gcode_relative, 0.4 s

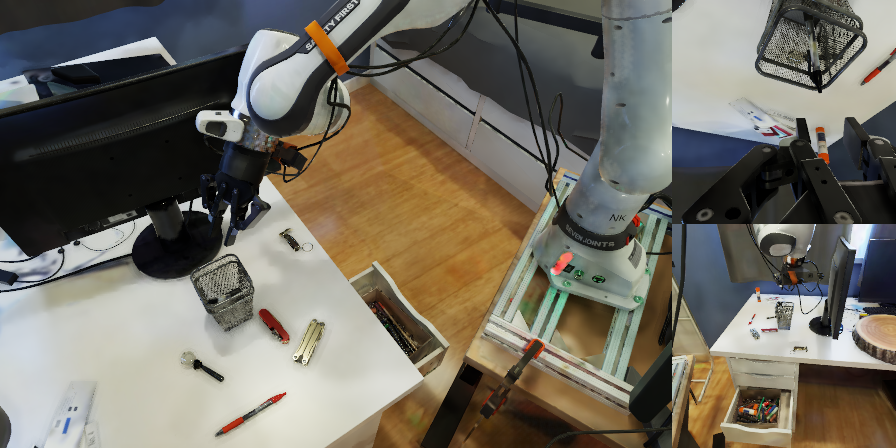R 431 -533 244, 59 -2 -80, 1 100 -2, 32. Camera 736 -97 877, -53 -35 -77, -55 84 0

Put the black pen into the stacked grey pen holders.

G91 G1 X-0.1 Y-0.4 Z0.0 A0.0 B0.0 C0.0 S31.7
